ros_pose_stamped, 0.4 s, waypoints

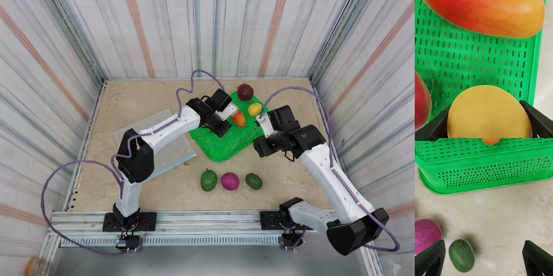R 234 -202 213, 43 19 -88, 44 -90 3, 66. L 347 -57 146, 31 -32 -89, -72 -70 0, 53. Camera -165 3 956, 49 0 -87, -1 -100 0
right_pose: {position: {x: 0.2345, y: -0.2025, z: 0.2132}, orientation: {x: -0.945, y: -0.223, z: -0.236, w: 0.043}}
right_gripper: {position: 0.0658}
left_pose: {position: {x: 0.3474, y: -0.0571, z: 0.1456}, orientation: {x: 0.896, y: -0.379, z: 0.213, w: 0.090}}
left_gripper: {position: 0.0525}

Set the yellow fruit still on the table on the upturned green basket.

right_pose: {position: {x: 0.2346, y: -0.2027, z: 0.2132}, orientation: {x: -0.945, y: -0.223, z: -0.236, w: 0.042}}
right_gripper: {position: 0.0661}
left_pose: {position: {x: 0.3503, y: -0.0601, z: 0.1299}, orientation: {x: 0.892, y: -0.381, z: 0.221, w: 0.095}}
left_gripper: {position: 0.0707}
